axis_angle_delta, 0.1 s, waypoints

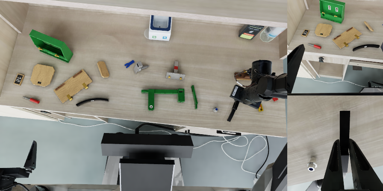R 330 -374 46, 7 -4 -100, -42 -91 0, 12. L 139 346 279, 95 4 -32, 4 -100 1, 106. Camera 152 -2 830, 23 0 -97, 2 -100 0

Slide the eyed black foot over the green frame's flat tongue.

right position: 0.3 0.0 0.2; rotation: -0.59 -0.77 -0.24 0.5; gripper: 0.0
